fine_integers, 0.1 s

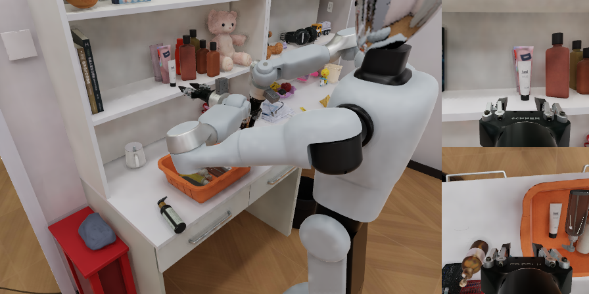R 522 -243 175, 29 -4 -96, 15 99 1, 43. L 717 -70 384, 99 -17 0, -17 -99 -3, 55. Camera -159 778 835, 54 -66 -53, -78 -63 0
52151,-24305,17532,2164,28416,-237,4273,71715,-7032,38421,21421,-2110,21524,5517

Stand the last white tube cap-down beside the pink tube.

52147,-24332,17523,2162,28421,-254,4194,69850,-6292,37743,21912,-2354,20985,7470
